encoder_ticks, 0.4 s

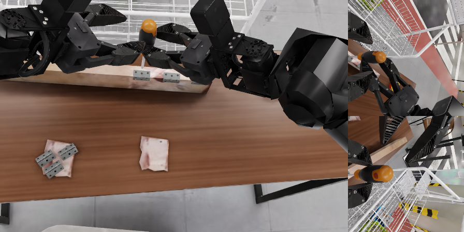R joints -45 -53 45 -118 -71 51 1, 523 -69 293, 52 64 -57, 78 -63 0, 32. L joints -54 34 -38 -115 74 73 4, 505 -34 360, 42 -71 -57, -85 -52 1, 54. Camera 154 3 976, 30 -15 -94, -7 -99 14
1537,1443,2557,706,1246,2627,2058,32,1431,2435,1616,741,2893,2877,2097,54

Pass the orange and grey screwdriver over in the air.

1537,1443,2557,706,1246,2627,2058,15,1417,2432,1591,752,2871,2863,2084,55
